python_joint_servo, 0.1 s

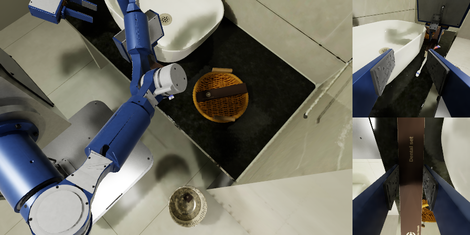R joints -25 109 39 -48 30 114 -41, 471 -72 92, 0 -25 -97, 100 0 0, 30. L joints -71 -60 111 -149 -38 49 16, 432 184 179, 54 -77 -33, -82 -57 0, 45. Torso joints 490. Base. Camera 215 -459 820, 23 23 -95, 71 -71 0
right.servo_j([-0.440, 1.907, 0.674, -0.836, 0.522, 1.995, -0.715])
right.gripper.move(0.030)
left.servo_j([-1.247, -1.046, 1.940, -2.607, -0.670, 0.857, 0.272])
left.gripper.move(0.045)
torso.move(0.490)
base.move(0.000, 0.000, 0.000)

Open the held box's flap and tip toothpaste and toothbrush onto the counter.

right.servo_j([-0.487, 1.841, 0.695, -0.963, 0.504, 2.047, -0.722])
right.gripper.move(0.000)
